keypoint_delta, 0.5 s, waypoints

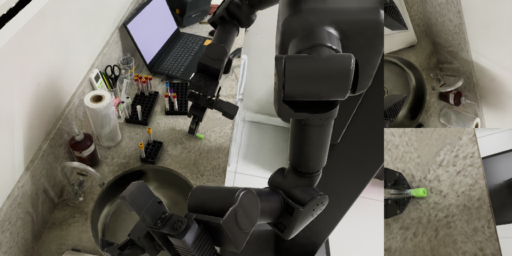R 3 914 805, -17 98 6, -36 -1 -93, 11. L -172 691 336, -69 58 44, 55 1 84, 103. Camera 932, 0 74 67, 100 0 0

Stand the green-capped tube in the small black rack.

R502447500496500491504500511
